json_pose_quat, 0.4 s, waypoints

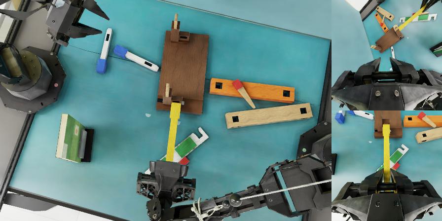R -150 -13 60, 66 9 -74, 15 -99 2, 19. L 118 224 281, 12 -68 -72, -84 32 -44, 30. Camera -206 -21 979, 23 6 -97, 26 -97 0
{"right": {"position": [-0.150, -0.013, 0.060], "rotation": [0.018, -0.931, -0.073, -0.357], "gripper": 0.019}, "left": {"position": [0.118, 0.224, 0.281], "rotation": [0.127, 0.467, -0.802, 0.350], "gripper": 0.030}}

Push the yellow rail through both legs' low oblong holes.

{"right": {"position": [-0.188, -0.026, 0.091], "rotation": [0.021, -0.931, -0.079, -0.357], "gripper": 0.000}, "left": {"position": [0.124, 0.256, 0.305], "rotation": [0.141, 0.520, -0.792, 0.286], "gripper": 0.038}}
